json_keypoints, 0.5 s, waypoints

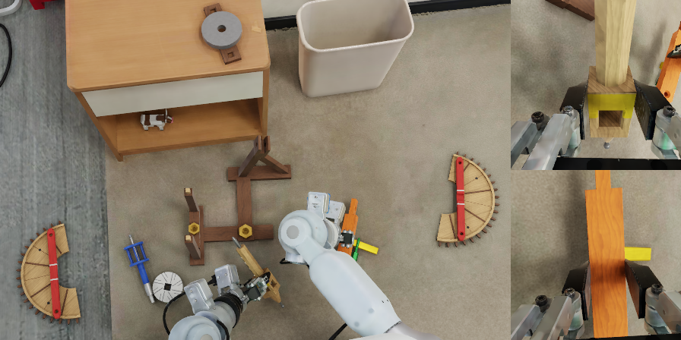R 368 -210 54, 8 -46 -89, -37 -84 40, 30. L 303 12 115, 44 -52 -74, 5 -80 60, 34. Camera 97 64 1443, 33 -6 -94, -18 -98 0
{"right": {"points": [358.4, -155.3, 160.7, 377.0, -189.3, 44.4, 358.3, -231.1, 64.4]}, "left": {"points": [250.5, 74.1, 203.5, 304.3, -9.6, 131.3, 301.4, 33.6, 99.2]}}

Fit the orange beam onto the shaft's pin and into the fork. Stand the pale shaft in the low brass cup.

{"right": {"points": [358.4, -155.1, 160.4, 371.4, -201.8, 50.2, 363.9, -218.5, 58.2]}, "left": {"points": [292.3, 59.5, 215.8, 364.1, -7.9, 146.6, 372.4, 9.5, 141.1]}}
